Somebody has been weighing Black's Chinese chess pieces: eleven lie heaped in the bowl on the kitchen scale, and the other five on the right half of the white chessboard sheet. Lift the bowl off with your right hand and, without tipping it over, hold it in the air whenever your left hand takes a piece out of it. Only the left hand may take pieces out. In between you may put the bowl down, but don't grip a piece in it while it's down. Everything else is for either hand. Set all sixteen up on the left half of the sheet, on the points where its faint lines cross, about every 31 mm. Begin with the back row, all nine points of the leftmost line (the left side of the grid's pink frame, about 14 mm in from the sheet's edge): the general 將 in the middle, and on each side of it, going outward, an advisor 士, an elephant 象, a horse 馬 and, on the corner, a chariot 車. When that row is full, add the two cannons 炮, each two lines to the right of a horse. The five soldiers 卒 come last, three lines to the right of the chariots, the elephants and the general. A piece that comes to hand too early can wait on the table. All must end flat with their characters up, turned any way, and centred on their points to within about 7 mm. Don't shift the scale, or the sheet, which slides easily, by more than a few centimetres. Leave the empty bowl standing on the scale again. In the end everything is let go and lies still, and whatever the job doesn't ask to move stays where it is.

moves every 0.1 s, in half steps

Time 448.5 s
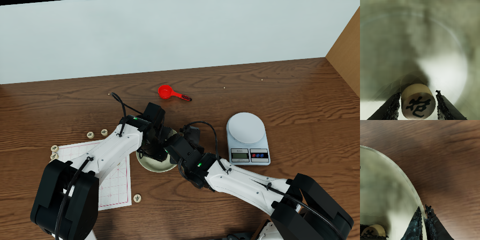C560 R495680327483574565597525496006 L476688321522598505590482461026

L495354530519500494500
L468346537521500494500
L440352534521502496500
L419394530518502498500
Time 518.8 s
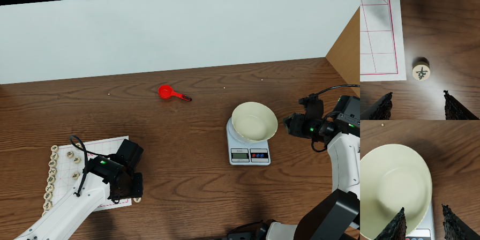C560 R584660340482573565596527496032 L453683289500600505599499511039

L500534480494498503500
L500532478494500501500
L498526478
L498520478
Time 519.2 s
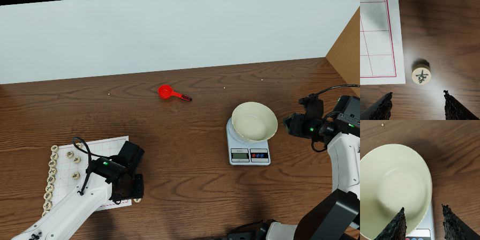C560 R584660340482573565596527496032 L453686288500600504599499511039

L500516480
L500516482
L500516482
L500516480
L500512484
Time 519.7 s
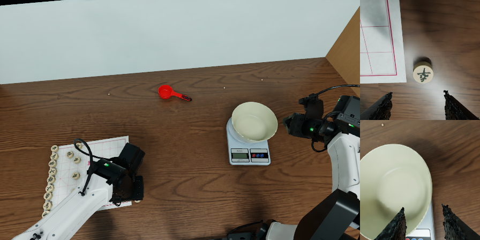C560 R584660340482573565596527496032 L453687287499600503599500511039

L501506492
hold
hold
hold
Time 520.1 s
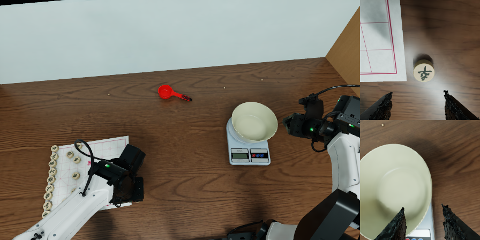C560 R584660340482573565596527496032 L453688286499600502599500511039

hold
L506520497
L511538495
L507538491
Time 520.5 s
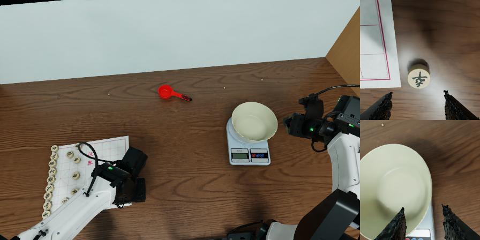C560 R584660340482573565596527496032 L454690287500600504599499510039

L501536490
L500530496
L498530496
L498520496
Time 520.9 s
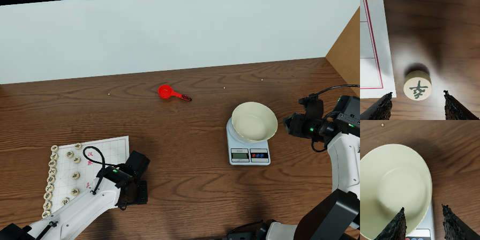C560 R584660340482573565596527496032 L455697286500600503599500511039

L498516496
L500514498
L498516498
L498516498
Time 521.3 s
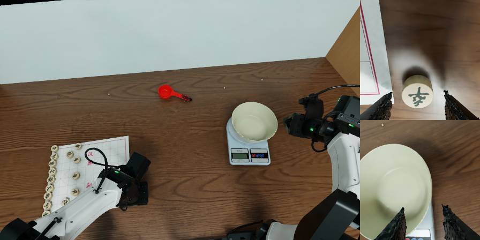C560 R584660340482573565596527496032 L455699285500600503599500511039

L498516500
L498516500
L498512498
L498506498
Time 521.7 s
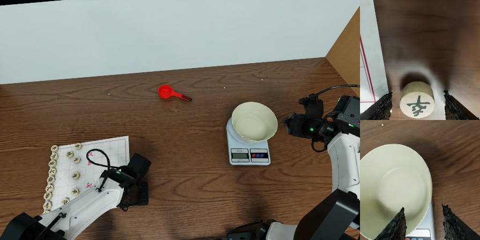C560 R584660340482573565596527496032 L455701285500600503599500511039

hold
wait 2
L498502500500500502495
L500502500500500502495
L500500500500500502495
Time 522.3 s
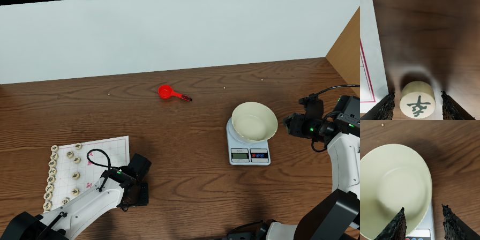C560 R584660340482573565596527496032 L455701285499600502599500511034

L500500502500500500495
L500498502502500500495
L500498502502500500495
L500498502500500500495
